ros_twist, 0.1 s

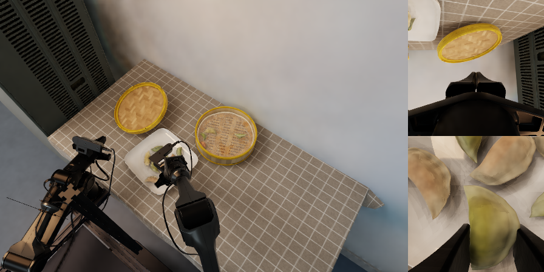R 226 87 46, 5 28 -96, 98 -19 0, 29. L 163 352 160, 88 31 -35, -30 95 8, 0. Camera -40 -284 1061, 42 31 -85, 59 -81 0

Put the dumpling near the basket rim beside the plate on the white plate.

right_twist: {linear: {x: -0.007, y: 0.005, z: -0.026}, angular: {x: -0.04, y: 0.05, z: 0.02}}
right_gripper: {position: 0.024}
left_twist: {linear: {x: 0.000, y: 0.000, z: 0.000}, angular: {x: 0.00, y: 0.00, z: 0.00}}
left_gripper: {position: 0.000}
